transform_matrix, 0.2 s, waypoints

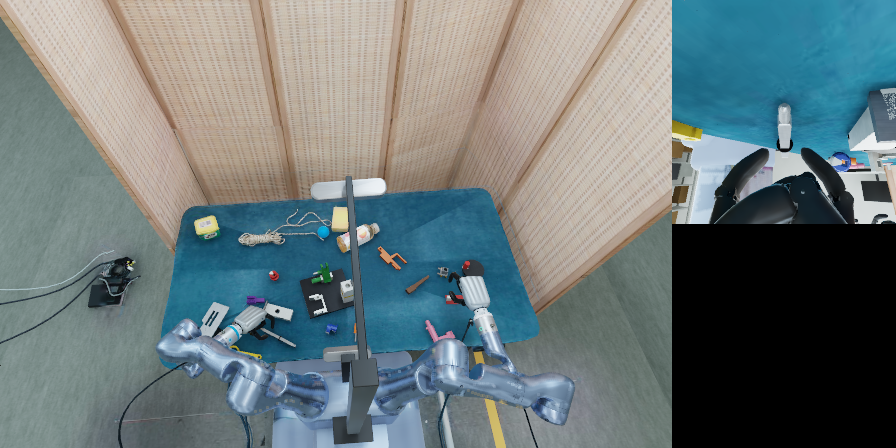R 320 -365 194, 36 72 -59, 85 0 52, 29, tips -31 99 112, -51 120 134, -52 87 95, -55 85 65, -70 83 53. L 260 267 28, -38 -64 -66, 86 -52 1, 28, tips 21 100 115, 44 119 138, 38 76 82, 48 74 63, 62 70 51. Camera -181 36 1406, 54 -2 -84, -6 -100 -1
right matrix: -0.376 0.853 0.362 0.320 0.696 0.002 0.718 -0.365 0.611 0.522 -0.595 0.194; gripper: 0.029; thumb: -0.031 0.099 0.112; index: -0.051 0.120 0.134; middle: -0.052 0.087 0.095; ring: -0.055 0.085 0.065; little: -0.070 0.083 0.053
left matrix: 0.346 0.856 -0.383 0.260 0.566 -0.516 -0.643 0.267 -0.748 0.005 -0.663 0.028; gripper: 0.028; thumb: 0.021 0.100 0.115; index: 0.044 0.119 0.138; middle: 0.038 0.076 0.082; ring: 0.048 0.074 0.063; little: 0.062 0.070 0.051

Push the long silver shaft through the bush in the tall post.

right matrix: -0.375 0.854 0.361 0.320 0.696 0.003 0.718 -0.365 0.612 0.521 -0.595 0.194; gripper: 0.035; thumb: -0.031 0.099 0.111; index: -0.051 0.119 0.133
left matrix: 0.345 0.859 -0.379 0.258 0.569 -0.512 -0.643 0.264 -0.746 0.006 -0.665 0.024; index: 0.044 0.118 0.138
